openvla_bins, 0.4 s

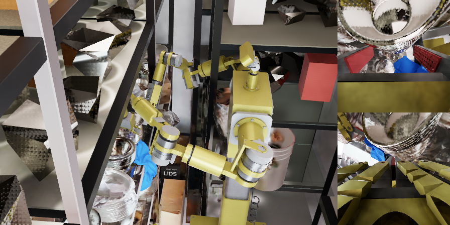R -121 49 1963, -27 96 5, -34 -15 93, 0. L -211 105 1915, -1 47 88, 96 25 -12, 81. Camera 1263, 0 -83 -56

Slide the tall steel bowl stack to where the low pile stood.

134 121 140 137 131 129 0 133 120 141 136 127 127 255
